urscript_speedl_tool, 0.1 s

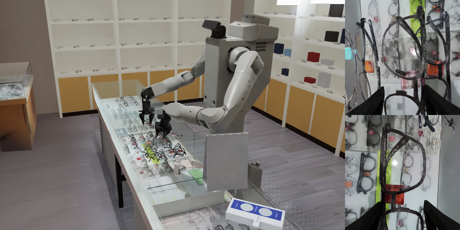R -181 809 2048, 5 91 -42, -91 -13 -39, 51. L -81 819 1850, -27 93 27, 94 19 29, 47. Camera 877, 0 34 94, 100 0 0

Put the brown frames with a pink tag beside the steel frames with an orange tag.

speedl(in_tool([0.000, 0.000, 0.000, 0.00, 0.00, 0.00]), a=5) # right
rq_move(120) # right
speedl(in_tool([-0.015, 0.013, 0.033, -0.03, -0.04, -0.01]), a=5) # left
rq_move(134) # left
